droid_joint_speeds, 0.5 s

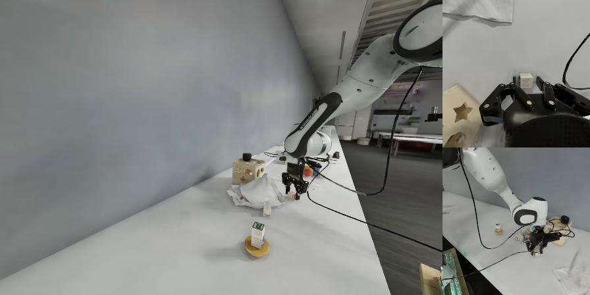R joints -19 21 -3 -124 2 146 -94, 523 -219 20, 0 0 -100, -94 33 0, 57. Camera 222 522 391, 73 -65 -19, -66 -75 2

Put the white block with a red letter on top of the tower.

[0.00, 0.00, 0.00, 0.00, 0.00, 0.00, 0.00, 0.97]
